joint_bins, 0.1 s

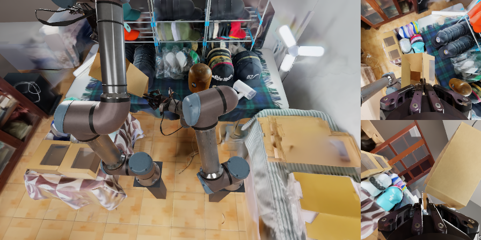R joints 114 -61 125 -243 -45 123, 390 275 263, 37 93 -2, 52 -19 83, 14. L joints 89 -86 39 -44 -90 112, 401 379 592, 0 0 -100, 93 -38 -1, 3. Camera -280 6 1073, 53 5 -85, 5 -100 -3

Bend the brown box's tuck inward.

126 127 131 126 130 128 39 128 128 128 128 128 128 0
